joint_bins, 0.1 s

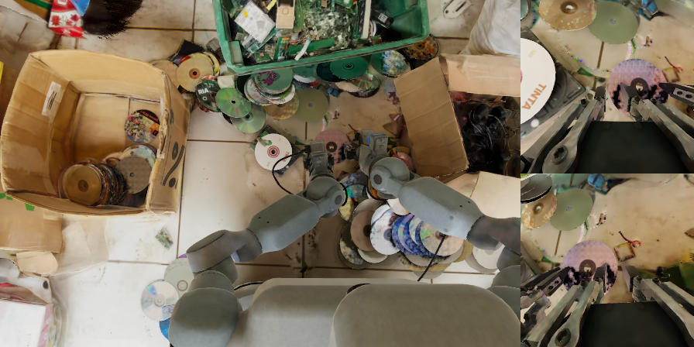R joints -36 54 -43 74 79 -13 26, 476 -150 13, 50 17 -85, 11 -98 -13, 28. L joints 46 -84 34 -63 -66 2 -48, 461 -43 12, 61 -3 -79, 12 -98 13, 25. Camera 136 131 1347, 18 1 -98, 0 -100 -1

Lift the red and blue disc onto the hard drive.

128 128 128 129 128 128 129 68 125 129 134 128 122 124 127 61
